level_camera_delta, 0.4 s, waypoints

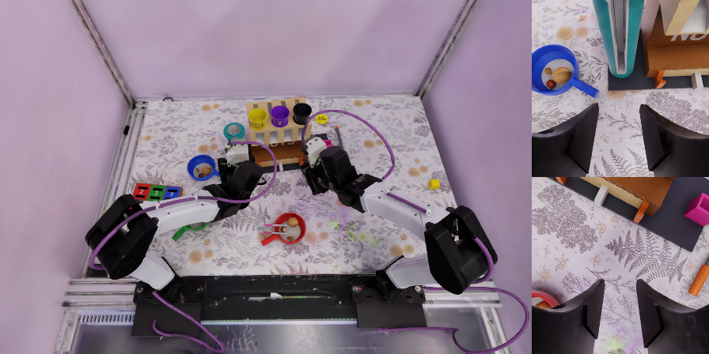R 129 851 493, -37 64 67, 83 -10 55, 37. L -102 840 512, -10 43 90, 99 2 10, 46. Camera 967, -2 86 50, 100 2 0

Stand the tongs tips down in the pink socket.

R476496424470481483499 L411470461483507499501
